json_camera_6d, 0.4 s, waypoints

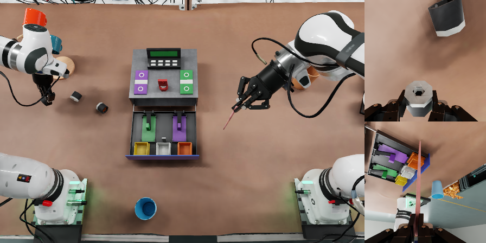R 174 -43 762, -65 60 46, 54 79 -28, 7. L -610 -97 1072, -28 65 71, 68 65 -33, 40. Camera 1033, -1 -36 -93
{"right": {"position": [0.174, -0.043, 0.762], "rotation": [0.536, -0.064, 0.842, 0.538, 0.794, -0.283], "gripper": 0.007}, "left": {"position": [-0.610, -0.097, 1.072], "rotation": [0.675, -0.392, 0.626, 0.683, 0.652, -0.329], "gripper": 0.040}}

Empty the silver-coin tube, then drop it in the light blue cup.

{"right": {"position": [0.096, -0.037, 0.745], "rotation": [0.529, -0.065, 0.846, 0.561, 0.775, -0.291], "gripper": 0.000}, "left": {"position": [-0.544, -0.124, 1.048], "rotation": [0.845, -0.312, 0.434, 0.517, 0.683, -0.516], "gripper": 0.001}}
